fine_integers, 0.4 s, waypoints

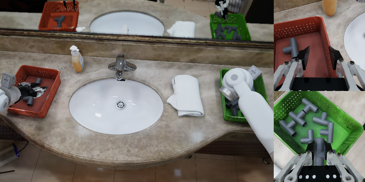R 657 -439 109, 34 -42 -84, -77 -64 1, 22. L 646 471 113, 72 -17 -67, -29 -96 -6, 45. Camera 63 -14 1001, 55 5 -83, 8 -100 0
65665,-43929,10887,25367,-11880,7403,2220,64579,47140,11329,27819,-4437,12398,4468

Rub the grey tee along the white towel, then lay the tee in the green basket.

66229,-44518,6150,25376,-11870,7397,1126,63679,53116,10463,28400,-2787,12124,4552
